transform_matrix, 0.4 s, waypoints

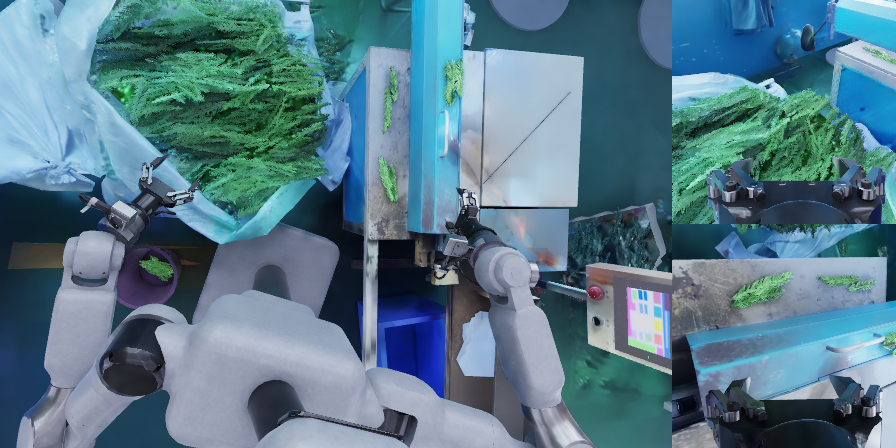R 438 -343 842, 46 4 -89, 86 23 46, 88. L 297 329 768, 77 -20 -60, -27 -96 -3, 88. Camera 278 97 1717, 1 -18 -98, 33 -93 18
right matrix: -0.219 0.860 0.461 0.438 0.973 0.228 0.037 -0.343 -0.073 0.456 -0.887 0.842; gripper: 0.088
left matrix: 0.571 -0.272 0.775 0.297 -0.183 -0.962 -0.203 0.329 0.801 -0.026 -0.599 0.768; gripper: 0.088

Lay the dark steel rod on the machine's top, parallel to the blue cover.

right matrix: -0.164 0.888 0.429 0.435 0.903 0.310 -0.296 -0.436 -0.396 0.339 -0.853 0.929
